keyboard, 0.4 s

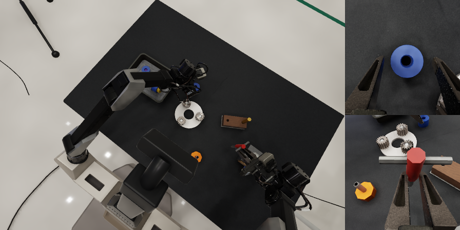R 255 675 21, -53 35 77, 84 12 53, 15. L 114 809 331, 60 77 22, 33 0 -94, 59. Camera 855, 0 98 22, 100 0 0

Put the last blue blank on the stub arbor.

R> x15 L> f26 w2
